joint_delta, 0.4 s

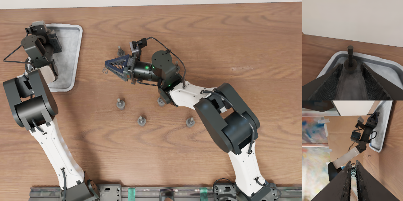R joints 37 128 73 56 -42 91, 396 177 178, 21 98 1, 1 1 -100, 14. L joints 22 144 89 34 10 3, 611 462 39, 92 17 -35, 19 -98 1, 38. Camera 24 24 895, 33 3 -94, -1 -100 -3

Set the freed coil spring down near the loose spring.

R500500500500500500494 L512189247415568546501
